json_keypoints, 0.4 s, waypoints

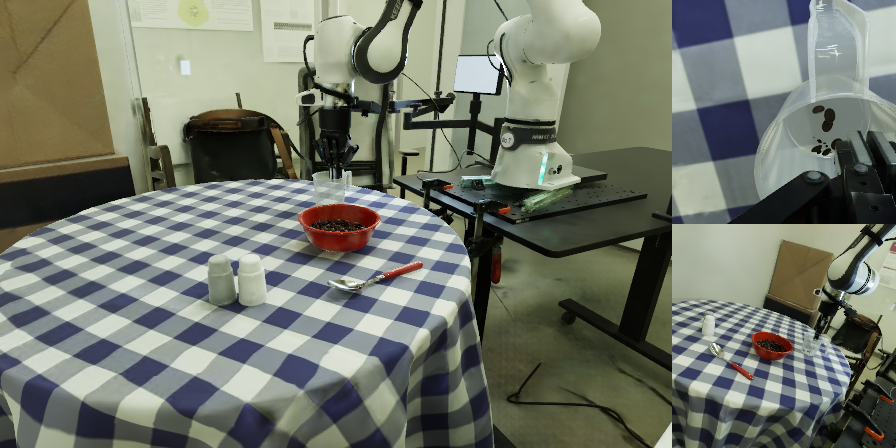R 456 -131 82, -2 1 -100, -42 91 1, 7. Camera 851 763 347, -38 -85 -37, -91 41 0
{"arm": {"points": [458.4, -131.7, 202.0, 462.0, -143.2, 81.9, 450.6, -118.8, 82.2]}}

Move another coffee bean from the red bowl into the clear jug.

{"arm": {"points": [467.7, -137.3, 180.9, 471.7, -146.7, 60.9, 463.4, -128.5, 60.9]}}
